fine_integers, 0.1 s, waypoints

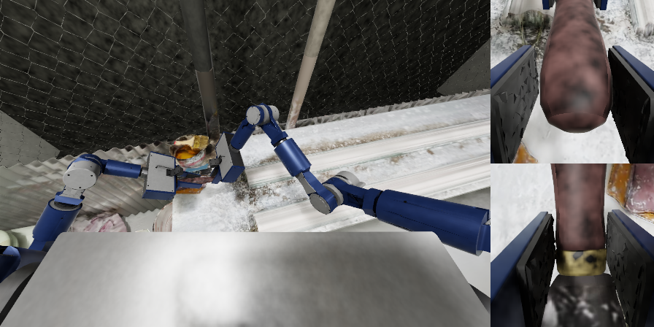R 432 120 187, -13 48 -87, 97 25 0, 25. L 416 187 189, 19 -74 -65, -97 -25 0, 34. Base. Camera 118 2 720, 58 0 -81, 0 -100 0
43194,12033,18726,-16487,-21375,-4351,2506,41596,18749,18862,19500,-15001,8987,3361,0,0,0

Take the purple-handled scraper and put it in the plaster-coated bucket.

43148,12127,18816,-16558,-21329,-4363,0,41561,18742,18847,19504,-14980,8997,0,-19,11,-3
